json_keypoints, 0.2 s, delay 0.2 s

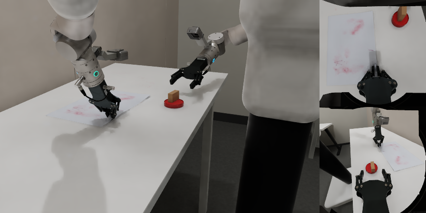R 296 -285 61, 27 89 -38, 96 -29 0, 72. L 438 -51 17, -4 -49 -87, -99 10 -1, 8. Camera 30 664 343, 32 -88 -35, -94 -34 0
{"right": {"points": [263.5, -391.3, 106.4, 251.8, -271.5, 61.4, 339.8, -298.3, 61.4]}, "left": {"points": [442.0, 8.0, 121.7, 423.4, -49.4, 16.9, 451.6, -52.2, 17.3]}}

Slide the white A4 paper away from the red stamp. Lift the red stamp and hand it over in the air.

{"right": {"points": [258.3, -398.1, 106.3, 246.4, -278.3, 61.1, 334.8, -305.3, 60.8]}, "left": {"points": [434.6, -17.5, 121.4, 420.5, -75.8, 17.0, 440.4, -77.5, 17.1]}}
